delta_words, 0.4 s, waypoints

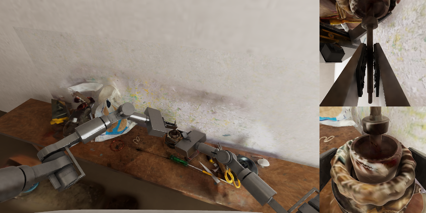R 88 733 585, -63 37 68, 74 1 68, 79. L 86 655 586, 85 50 18, -21 0 98, 7. Base. Camera 809, 0 65 76, 100 0 0

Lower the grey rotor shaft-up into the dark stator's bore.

R right 1 down 2 near 1 tipaway 0 close 41 L right 2 away 1 tipaway 0 close 7 B500500500
